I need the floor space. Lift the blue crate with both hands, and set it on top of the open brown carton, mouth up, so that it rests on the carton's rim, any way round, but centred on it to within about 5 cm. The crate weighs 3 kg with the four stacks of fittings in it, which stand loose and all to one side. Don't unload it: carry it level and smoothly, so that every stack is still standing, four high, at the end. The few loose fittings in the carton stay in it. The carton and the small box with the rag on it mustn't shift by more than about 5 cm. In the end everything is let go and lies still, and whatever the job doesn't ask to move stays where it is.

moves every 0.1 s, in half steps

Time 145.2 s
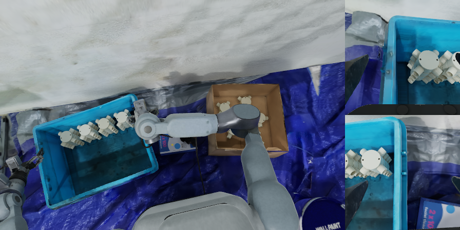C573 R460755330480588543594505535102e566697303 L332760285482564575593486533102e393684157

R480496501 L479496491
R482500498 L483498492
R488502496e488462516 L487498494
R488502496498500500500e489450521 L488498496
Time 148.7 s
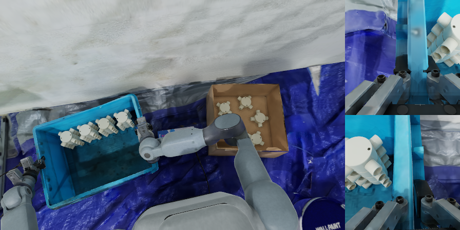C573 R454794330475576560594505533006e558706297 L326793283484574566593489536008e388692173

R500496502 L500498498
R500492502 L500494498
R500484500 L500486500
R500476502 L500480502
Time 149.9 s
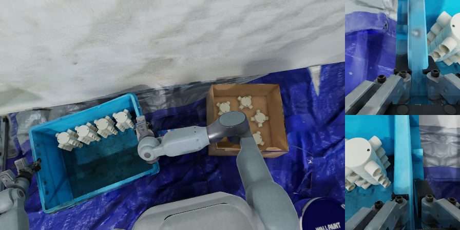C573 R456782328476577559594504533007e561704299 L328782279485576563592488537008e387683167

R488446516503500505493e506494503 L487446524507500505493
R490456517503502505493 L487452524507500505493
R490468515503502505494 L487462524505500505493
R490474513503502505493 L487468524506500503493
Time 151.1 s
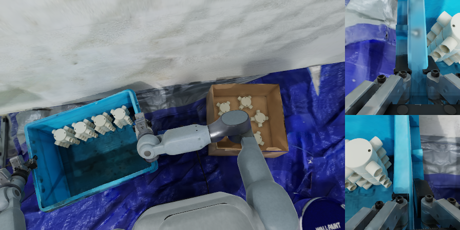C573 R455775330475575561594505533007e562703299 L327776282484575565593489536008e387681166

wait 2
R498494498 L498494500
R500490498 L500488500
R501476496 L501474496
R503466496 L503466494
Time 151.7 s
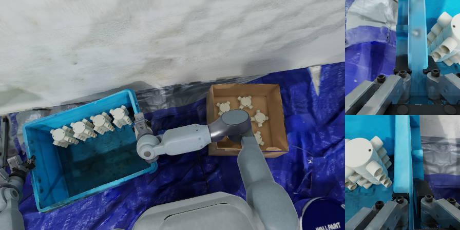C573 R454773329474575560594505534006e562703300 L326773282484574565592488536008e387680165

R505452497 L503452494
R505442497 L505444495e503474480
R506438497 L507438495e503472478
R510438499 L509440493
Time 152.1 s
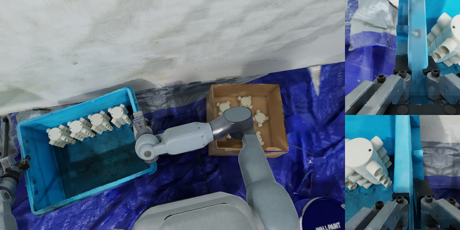C573 R455761328474576560594505533006e563698302 L327761281484574565592488536008e388676161

R516440502 L517442496
R522440503e513454522 L523444497
R527444506e519446525 L528446500e507474479
R531444508 L532448502e505466480
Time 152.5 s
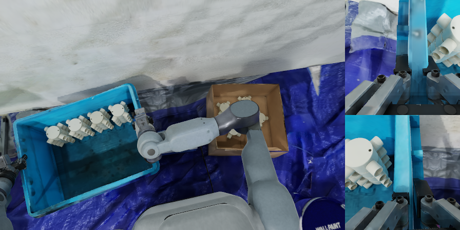C573 R459750328474576560594506533006e567690306 L331749281484574565592488537008e390675157

R537450509 L538454505
R543454510 L542458504
R547456510500502498494e538438517 L546462504
R549458511e538426519 L550464507e504474484
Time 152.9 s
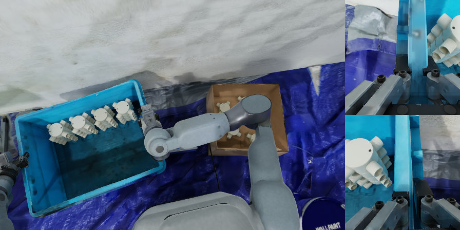C573 R467741329475576560594506533006e574682308 L339741282484574565592488537009e392673154

R552462515 L551466511500502502493e502464488
R555466514 L555468514497506504492
R559472512e554446501 L557476510
R559474512500502500494e555436499 L559478508
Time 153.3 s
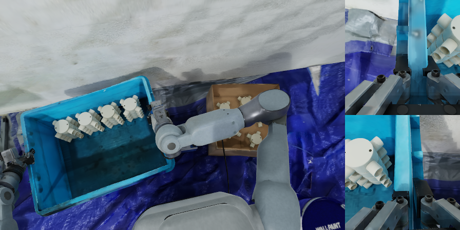C573 R478735330475576560594506532006e584672309 L349735285484574565593489535009e392669152

R563476515 L561480512e501476494
R563478513502504498494 L561482512500504500493e499474496
R565484511e558456486 L563488513
R565486511e561450482 L563490513
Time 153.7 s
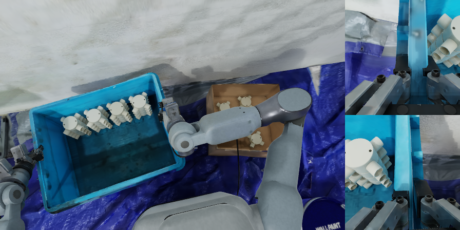C573 R490731332476576561595505531006e596664307 L360731289485574566593488535009e392665152

R569486513500504498494 L566490517498506502492e493476507
R569488513 L566490519498506502492e488470511
R571494512 L566494517498506502492
R571496510500504500494e568472463 L569498515498506500492
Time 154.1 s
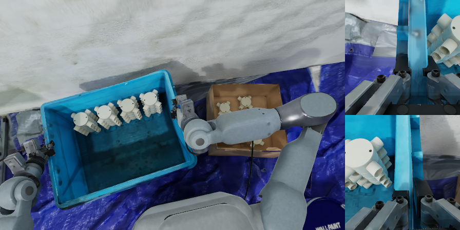C573 R503729334477576561595505529006e609659301 L372728293486574566594488533009e390662154

R571498510e564472460 L566500517
R571496512500506498494 L566500519498506500493e485474522
R571498512 L566502519498506502493e482472526
R571500510500504500494 L566504517498506502493
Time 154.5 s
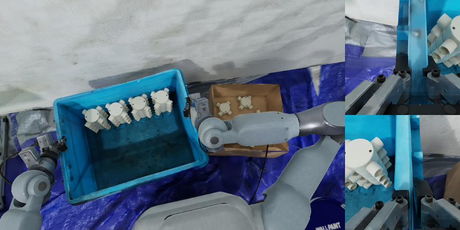C573 R516728335479576561596505527007e622656292 L385728298488575566595488530009e387659159

R573502510500506500494 L568504519498506502493
R571502510 L566504519498506500493
R571500510498506498494 L566506519498506500493
R573500510498506498494 L568506519498506500492
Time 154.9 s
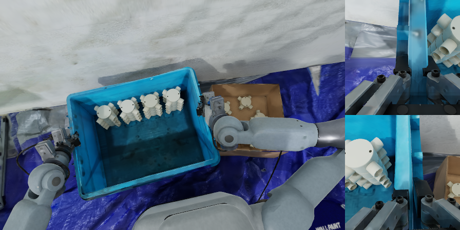C573 R530728337481576562597505524007e633655280 L397727303490575565595488528009e383658166

R571502510498506500494 L566506519498506502493
R572504508 L566504519500506502493
R572502506500506500494 L566504519500508500493
R572502506500506500494 L566504521498508500493
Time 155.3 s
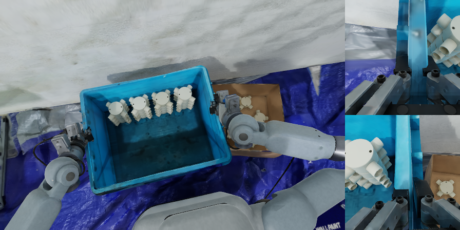C573 R543728338482577562597505522007e643656265 L410727308492575566596488525008e379658177

R572504506498506500494 L566506521498506502493
R574502508498506500494 L566506521498506502493
R572500508500506500494 L566504521500508500492
R572502506500508500494 L566504521498508500492
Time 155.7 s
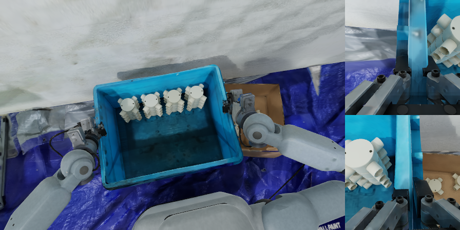C573 R555728339484577562598505519007e648656252 L421727312494575566597488523008e376657189

R572502506498508500494 L566504521498506502493
R572502508498506500494 L566504521498508502493
R571498510500506500494 L565500523500508502492
R574500508500506500494 L565502523500508502492
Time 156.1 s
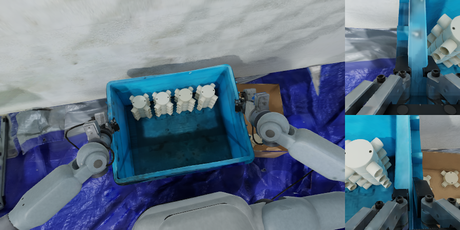C573 R570728339487578562599505515007e652657238 L435728318496576565597489520009e375656207

R571498510500506500494 L565502525500508502492
R571496510500508500494 L563500525500508500492
R571496510500508502494e503486448 L563500525502508500492
R572496508502506502494e501482450 L565500525502508502493e519482581
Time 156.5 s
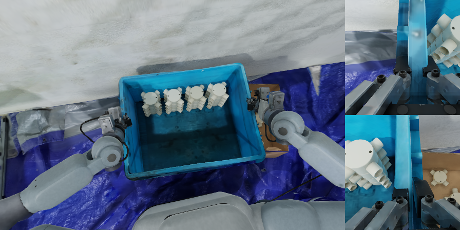C573 R584728341489578562599505512007e653657227 L448728323498576565598488516008e377655222

R574500506500506500494 L567502525500508502493e523480584
R572502504498506500494 L563502523498508502493
R570500506500506500494 L563502523500506502493
R572498508502506502494 L563498527502506502493
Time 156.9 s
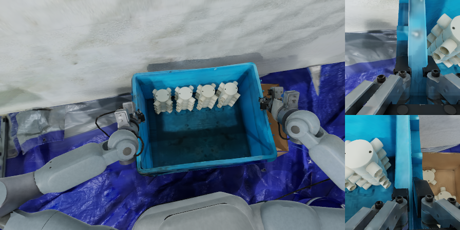C573 R597728341491578562599504510007e652655219 L461728327500577564598489514009e382653239

R572496508500506502493e496472471 L565498527502508500493
R568498505500508502493e497466479 L561502525500508500493
R546500504 L538500517
R540498505 L532498515e521490535
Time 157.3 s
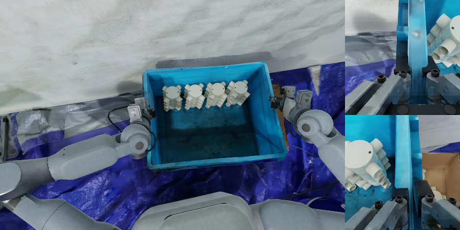C573 R608728342492578562600504507007e652651215 L471728331502577564599488511008e388652250

R540496505 L532500515e523488536
R544496506e497474492 L536500517502506502493
R528498504500504502493e498470500 L521500511502506502493
R522498503 L515500510
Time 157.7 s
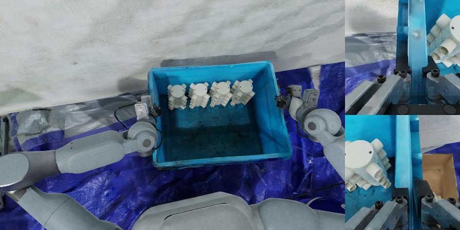C573 R613728343493578562600504506007e651648213 L477728333503577564599488510008e392651255

R522498503 L515500510
R524498503 L517500510
R520498503e496476499 L515498510
R518498500500504502494e496472501 L513500510e511488512
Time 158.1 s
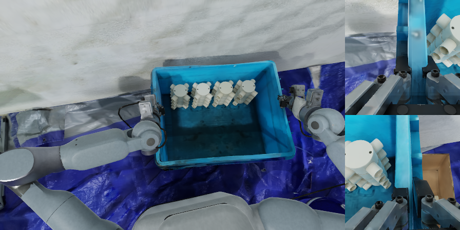C573 R617728343493578562600504506007e651645213 L480728334503577564599488510008e395651259

R518498500 L511500510e511486512
R518496502 L511498510
R514496502 L507498509
R508496501e498482502 L503498508
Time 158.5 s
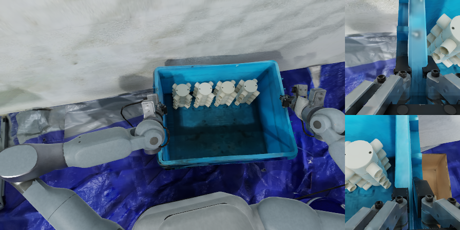C573 R619728343494578562600504505007e651644213 L483728335503577564599488510008e397649261

R504498501e498482502 L499498506
R504498501 L497498506
R504498501 L497498506
R504496501 L497498506
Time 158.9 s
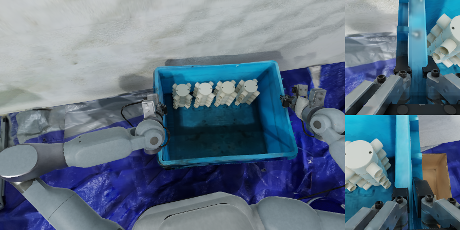C573 R619728343494578562600504505007e651642214 L483728335503577564599488510008e397649261

R504496501 L497498506
R504498501
hold
hold
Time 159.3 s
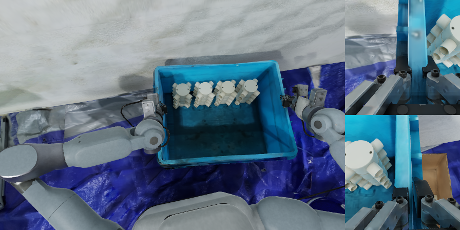C573 R619728343493578562600505505007e651642214 L483728335503576564599489509008e396649261

hold
R508498503 L504500501
R512498504 L508502501
R524498503500502498494 L521504507500502500493
R534498503e496476501 L531506508
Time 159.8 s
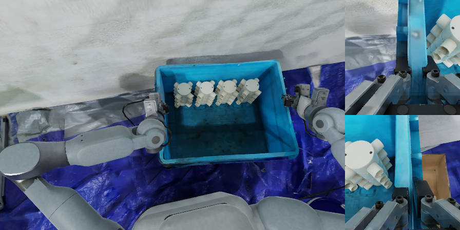C573 R621727344493578562600506504007e651641213 L484728336503576565599489508008e398649262

R548496503501502496494e494470501 L543508512500502498493
R554496505501504496494 L548506515501502496493
R556496506 L552506517e540492536
R558496506501504496494 L554504518498502498493e543490536
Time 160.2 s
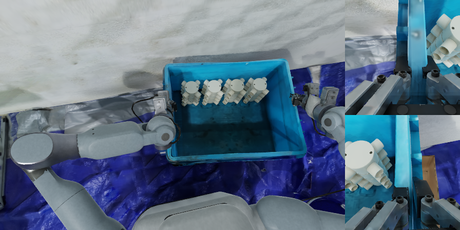C573 R631727345495578563600504503007e650637213 L494729340506576565599487506008e406650270

R560496504e493472507 L556502516
R556500506e494468511 L552504515498502500493
R559498508500504498494 L556500516500502498493
R559498508 L556500518
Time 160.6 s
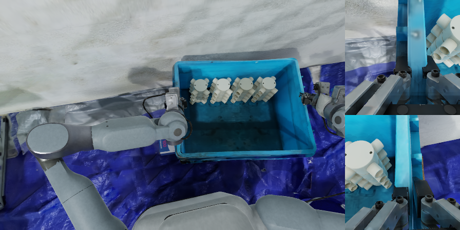C573 R642727346497578563600503501007e649633215 L505730343507576565599488504008e415649276

R560500506 L556498516498502500493e551492529
R562502506498504500494e498482516 L556498516e551490529
R560506506e497480522 L554498516
R559502510 L556498516
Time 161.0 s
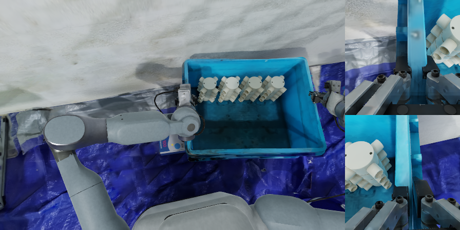C573 R652727347498578562600503500007e649631218 L516729346507577564599488503008e425648282

R559504510 L556498516500500500493
R559504510 L556500516
R559508508500502502494 L555504514
R559510508e500496528 L555504514
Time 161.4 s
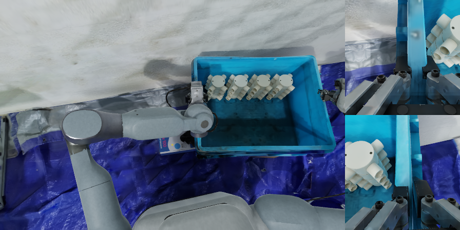C573 R663728350497578563600504500007e649633221 L526730349507576564599489503008e435650286

R557516508e500496530 L553512511
R555520508 L551518511
R546530506 L541528508
R534534505 L529534506
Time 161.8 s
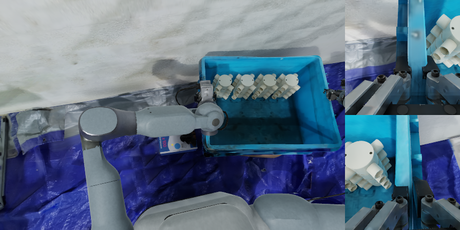C573 R672732352497578563600504500007e650634226 L535733351507576564599488503008e443652289

R520528499 L516530502
R515526494 L510528497
R511522495 L508524497
R508522497 L506524499
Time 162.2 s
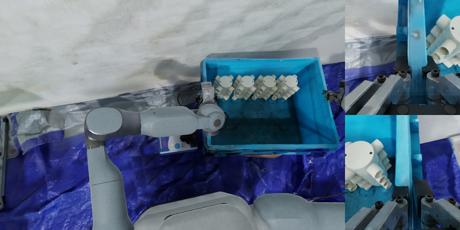C573 R673737352497578563600504500007e650636228 L536738352507576564599488503008e446655289

R509516495 L505518497
R507514495e499494510 L503516496
R507514495e499494510 L505516497
R509514495 L505518497
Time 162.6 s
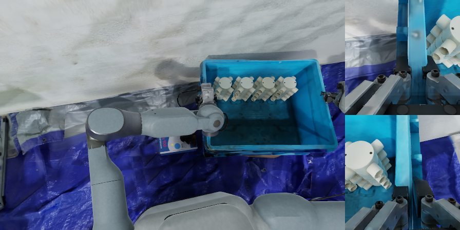C573 R673740352497578562600504500007e650637230 L537741351507577564599488503008e446656289

R508512497 L504516499
R506512497 L502516498
R507508495 L503512496
R505506497 L503510494
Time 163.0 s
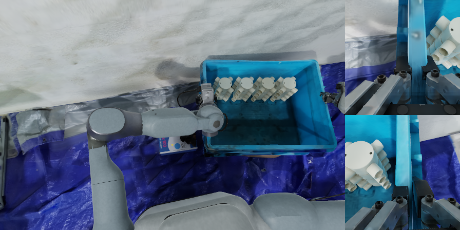C573 R674741352497578563600504499007e650637231 L537742352507576565599488503008e446657289

R505504497 L501510494
R505502497 L501510494e498512500
R505502497 L501510494
R505502497 L501510492
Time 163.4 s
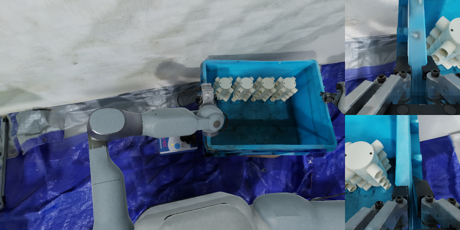C573 R674741352497578563600504499007e650637231 L537742352507576565599488503008e446658289

R503502496 L501510492
R503502496 L501510492
R503502496 L501508494
R503500496 L501508494
L499508494
L499508494
L499508494
L499508494
L499508494
L499506494
L499506494
L499508494
L499506494
L499506494
R500500500498502500540 L499504494498502502540
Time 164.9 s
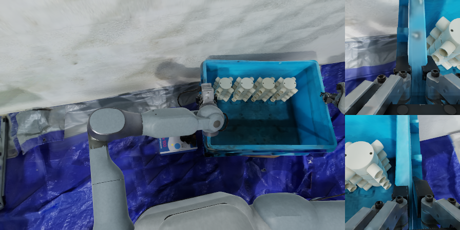C573 R674741352497578563600504499007e650637230 L537742352507576565599488503008e446659289

R500496498498502500540 L499502494498502502540
R495490491498500500540 L495486491500500500540
R491490479496498501540 L493470489500500500540
R490462468498498502540 L491438479500500500540
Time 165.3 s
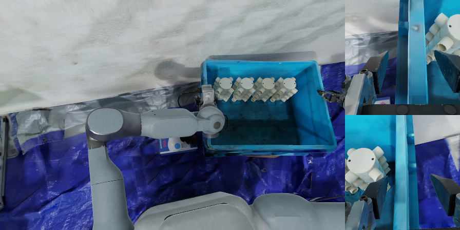C573 R675734351499577564600503498063e649633227 L537739349507577563599488503065e445657289

R489440462498500502540 L490416472502500500540
R491442460496500501531 L494414473502502498528
R486452468496498501518 L493428475502502500515
R489482480496498501508 L493458489502500500505
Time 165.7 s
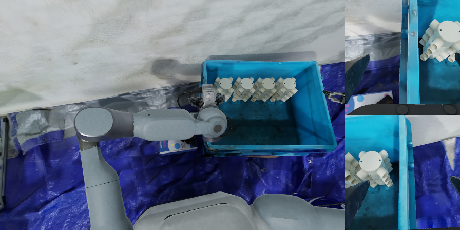C573 R675721345499577564600503498099e647625221 L535726344507577563599488503100e442650288

R491506491e495486505 L498482498
R489522492e498494512 L495496503
R493520491 L495498503
R493518493 L495498503
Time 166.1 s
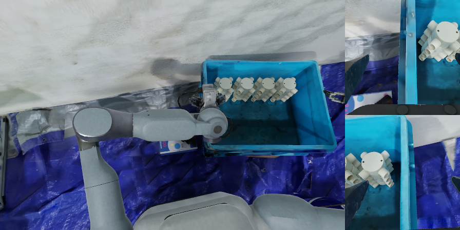C573 R675720345498577564600503499101e646623221 L535724343508577564599488503101e442649288

R495518493 L495498503
R495516495 L497498504
R497512495
R499506496
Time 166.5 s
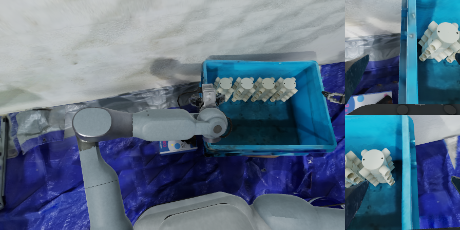C573 R674722344498578563600504499101e646623221 L535724343508577564599488503101e441649288

R500504498
hold
hold
hold
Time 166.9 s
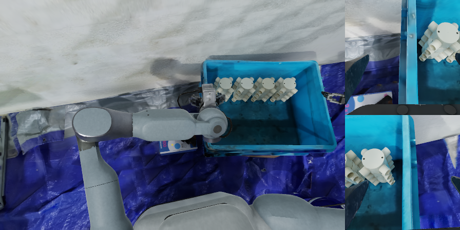C573 R674722344498578562600504499101e646623221 L535724343508577564599488503101e441649288

hold
hold
hold
hold
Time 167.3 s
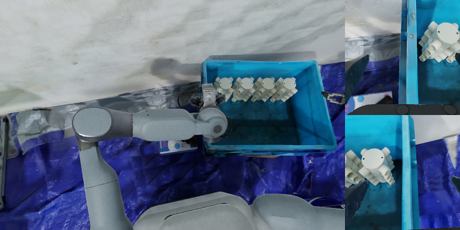C573 R674722344498578562600504499101e646623221 L535724343508577564599488503101e441649288

hold
hold
hold
hold
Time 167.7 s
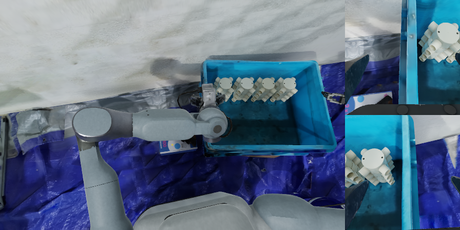C573 R674722344498578562600504499101e646623221 L535724343508577564599488503101e441649288

done
